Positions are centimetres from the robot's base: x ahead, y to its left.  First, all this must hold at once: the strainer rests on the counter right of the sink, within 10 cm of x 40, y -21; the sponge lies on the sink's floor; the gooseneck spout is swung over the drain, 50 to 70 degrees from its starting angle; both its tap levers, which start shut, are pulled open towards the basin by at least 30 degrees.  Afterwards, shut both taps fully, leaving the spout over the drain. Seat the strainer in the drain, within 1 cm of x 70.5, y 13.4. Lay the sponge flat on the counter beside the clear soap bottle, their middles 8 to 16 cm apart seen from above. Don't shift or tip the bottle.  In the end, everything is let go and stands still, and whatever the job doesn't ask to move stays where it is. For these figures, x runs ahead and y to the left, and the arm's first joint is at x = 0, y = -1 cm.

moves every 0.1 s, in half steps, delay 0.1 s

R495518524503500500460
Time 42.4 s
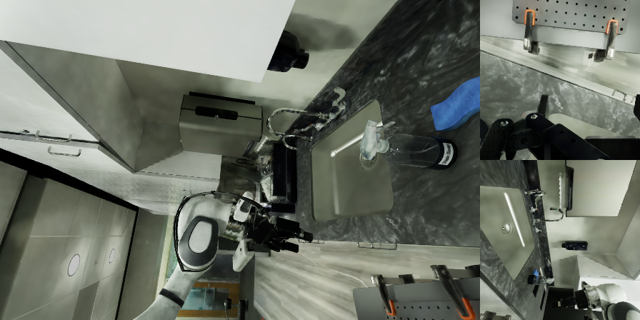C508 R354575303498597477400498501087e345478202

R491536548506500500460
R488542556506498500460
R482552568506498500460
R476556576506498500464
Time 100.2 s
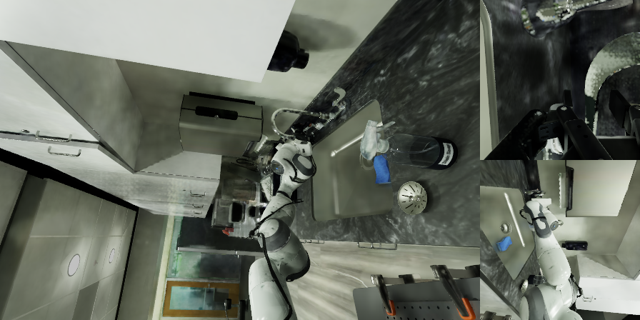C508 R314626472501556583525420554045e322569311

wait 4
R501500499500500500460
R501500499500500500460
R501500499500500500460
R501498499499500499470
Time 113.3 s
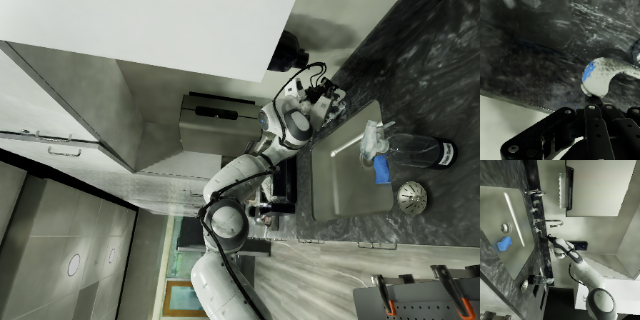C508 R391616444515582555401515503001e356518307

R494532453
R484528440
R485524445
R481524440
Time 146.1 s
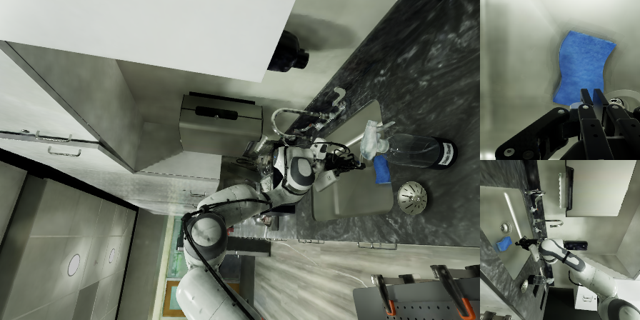C508 R345652386501600499402501522011e343506301

R501506501
R501506501
R501506501
R501506501
R501504501
R501504501
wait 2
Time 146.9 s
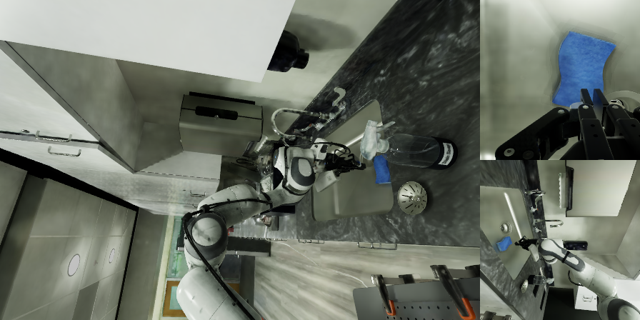C508 R345652386501600499402501522011e343507301

hold
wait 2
R501520501501498501540
R501540501501496501540
R501558504501494501540
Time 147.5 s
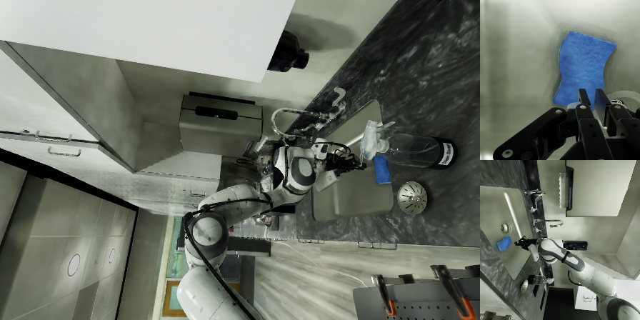C508 R345653386501600499402501522019e343508302

R503568509503494500540
R503574511504492501540
R501570513504492501540
R501562513504492501537
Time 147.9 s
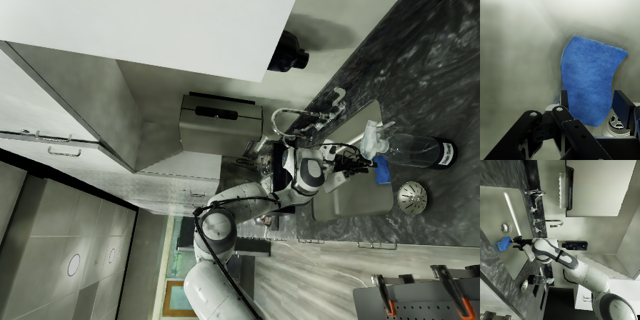C508 R346663385502600498402502521056e342513305

R500542514506494503527
R498534513504496504518
R498526513504496504509
R497524511504496504500
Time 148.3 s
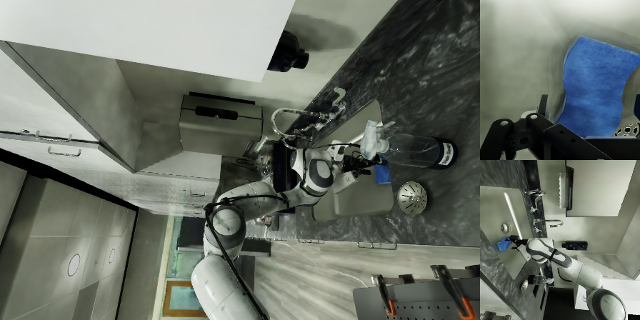C508 R347670386502600498402503520088e342519308

R494524511504496504500
R493524510504496504500
R491522508504496504500
R491522508504496504500
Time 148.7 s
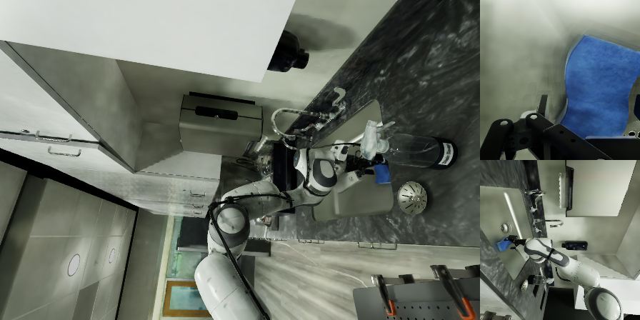C508 R347673386502600498402503519088e342521310

R491518508504498504500
R491512508504498504500
R491508508504498504500
R491504508504498504500
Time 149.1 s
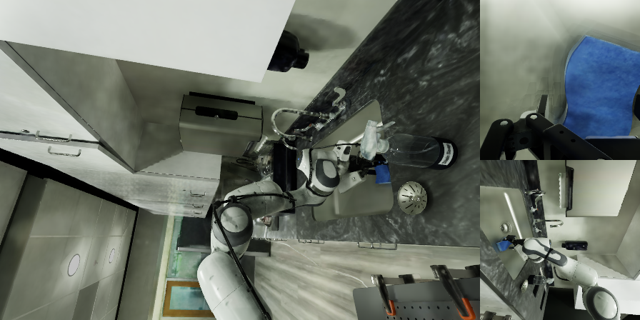C508 R347675386503600498402503519088e342523310

R493502507504498504500
R493500507504498504500
R491500506504498504500
R493502504504498504500
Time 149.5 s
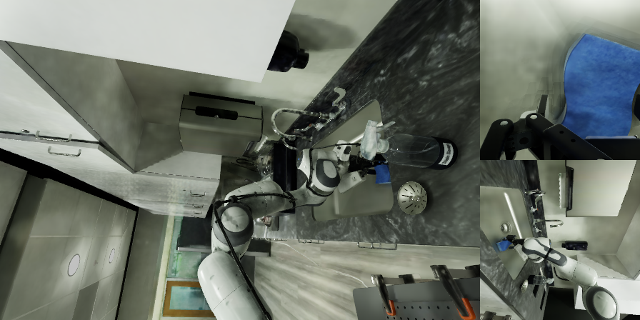C508 R347676387502600498402503519088e342524310

R496502501
hold
hold
R499498496
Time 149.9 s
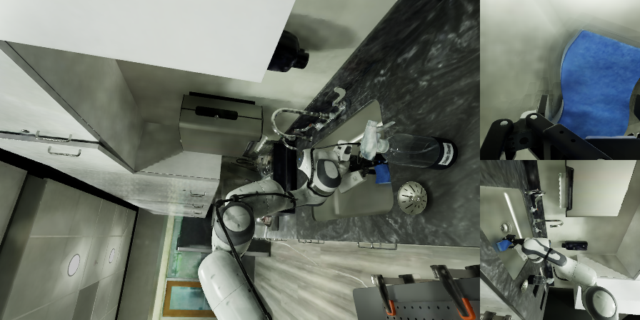C508 R346676387501600500402501518088e343524311

R499498496
R499498496
R499498496
R499498496
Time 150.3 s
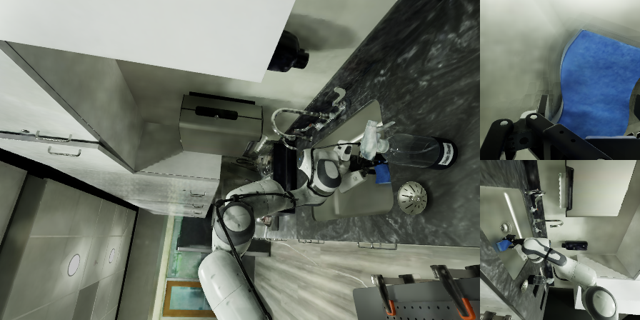C508 R346676387501600500402501518088e343524311

R499498496
R500498497
R500496497
R500496497
R501496499
R500496500
R500496500
R500496500
R500496500
R500496500
R500496500500500500460
R500496497500500500460
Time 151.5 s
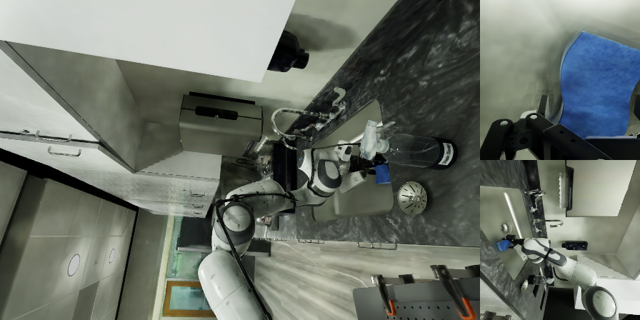C508 R346676387500600500402500518086e343524311

R500498497500500500460
R500498497500500500460
R500500497500500500460
R500502497500500500460
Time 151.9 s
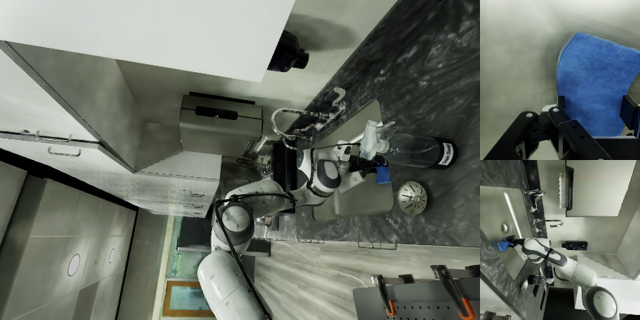C508 R346675387500600500402500518056e343523310

R501502499500500500460
R500502500500500500460
R501502501500500500460
hold
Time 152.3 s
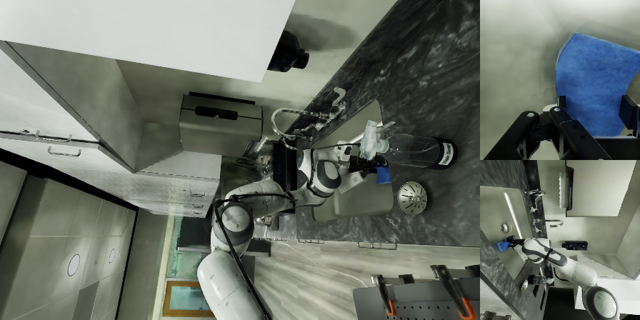C508 R346675387500600500402500518055e343522310

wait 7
R500464500
R501426499
R510388476
R522360448
R535354410494498500490
R529390416493498498490
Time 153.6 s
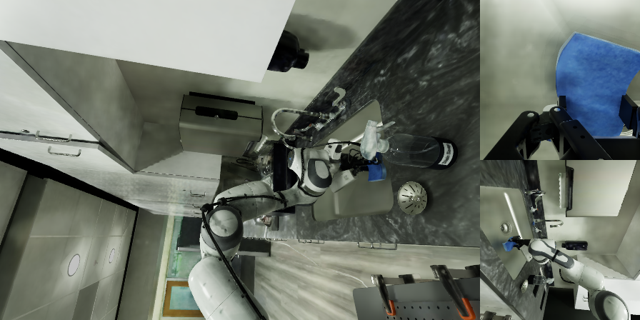C508 R348663387500600503402500518055e344514306

R531396400492498500490
R535400390494498500490
R543394377494496500490
R550386368
